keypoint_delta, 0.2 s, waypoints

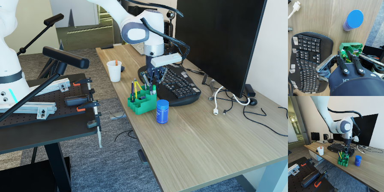R 47 492 893, 2 100 -4, -85 0 -52, 36. Camera 599, 0 52 85, 100 0 0

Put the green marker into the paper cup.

R500500500494500497502500502
